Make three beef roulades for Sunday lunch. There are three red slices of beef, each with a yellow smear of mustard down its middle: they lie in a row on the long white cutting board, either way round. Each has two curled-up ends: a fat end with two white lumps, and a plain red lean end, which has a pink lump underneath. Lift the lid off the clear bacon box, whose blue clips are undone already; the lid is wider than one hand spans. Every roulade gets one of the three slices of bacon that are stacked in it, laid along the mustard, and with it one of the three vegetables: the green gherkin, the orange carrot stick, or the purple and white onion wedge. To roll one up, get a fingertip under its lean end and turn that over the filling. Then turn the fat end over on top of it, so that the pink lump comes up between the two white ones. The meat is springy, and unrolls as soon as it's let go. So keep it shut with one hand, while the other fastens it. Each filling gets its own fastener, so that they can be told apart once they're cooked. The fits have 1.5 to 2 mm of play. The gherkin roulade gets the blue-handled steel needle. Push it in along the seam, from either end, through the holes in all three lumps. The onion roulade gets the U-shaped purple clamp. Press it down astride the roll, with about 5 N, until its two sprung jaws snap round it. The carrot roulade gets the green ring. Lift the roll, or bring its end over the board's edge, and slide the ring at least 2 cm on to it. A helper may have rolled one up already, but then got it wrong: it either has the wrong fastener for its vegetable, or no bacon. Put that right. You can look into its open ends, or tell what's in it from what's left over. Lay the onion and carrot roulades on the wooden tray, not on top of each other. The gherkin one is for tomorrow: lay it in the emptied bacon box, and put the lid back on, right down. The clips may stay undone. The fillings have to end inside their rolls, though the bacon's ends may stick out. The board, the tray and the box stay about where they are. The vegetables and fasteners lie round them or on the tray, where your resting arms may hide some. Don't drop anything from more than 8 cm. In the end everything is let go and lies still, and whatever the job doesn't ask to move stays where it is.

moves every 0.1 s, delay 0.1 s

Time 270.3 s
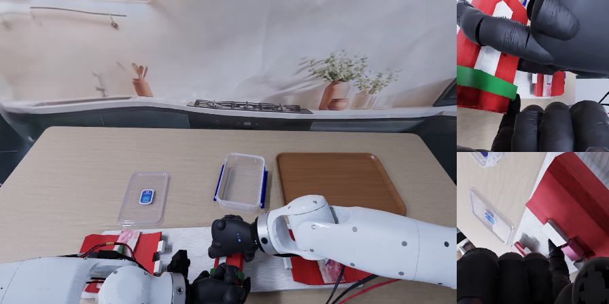C546 R501653313503600509597499476066e603580265 L499650298514580558598498479075e386577264

L500495501
L500496501
L501497504
L502497506
L502498508
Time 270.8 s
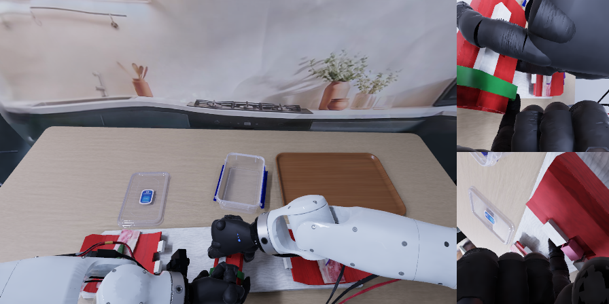C546 R501653313503600509597499476066e603580265 L499650298514580558598498479075e386577264

L502498510
L501497508
L500497507
R499500498 L500497506
L500497506
